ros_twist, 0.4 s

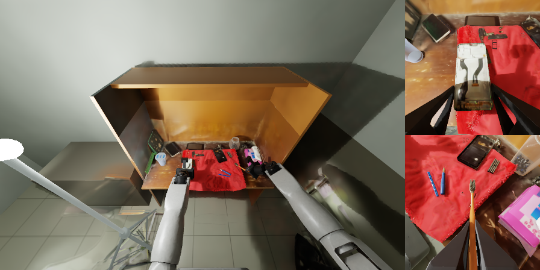R 652 -251 71, 46 41 -79, 74 -66 9, 11. L 644 176 77, 70 0 -71, 0 -100 0, 71. Base. Camera 155 60 862, 74 0 -67, 0 -100 0

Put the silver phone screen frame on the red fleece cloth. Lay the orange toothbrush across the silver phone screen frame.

right_twist: {linear: {x: 0.001, y: 0.096, z: 0.034}, angular: {x: -0.02, y: 0.00, z: 0.91}}
right_gripper: {position: 0.004}
left_twist: {linear: {x: -0.039, y: -0.228, z: 0.017}, angular: {x: 0.04, y: -0.01, z: -0.01}}
left_gripper: {position: 0.064}
cmd_vel: {linear: {x: 0.000, y: 0.000}, angular: {z: 0.000}}
